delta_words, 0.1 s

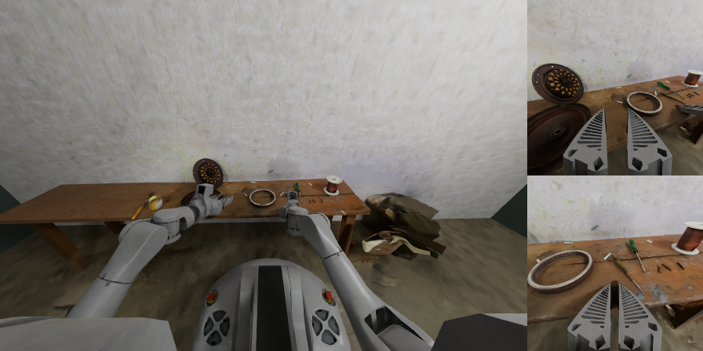R 132 577 626, 6 58 81, 100 1 -8, 15. L -192 469 589, 26 41 88, 96 1 -29, 49. Base. Camera 594, 0 50 86, 100 1 0

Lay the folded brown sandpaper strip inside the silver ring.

R left 1 up 2 near 3 tipnear 1 close 4 L right 0 tipaway 0 open 1 B500500500
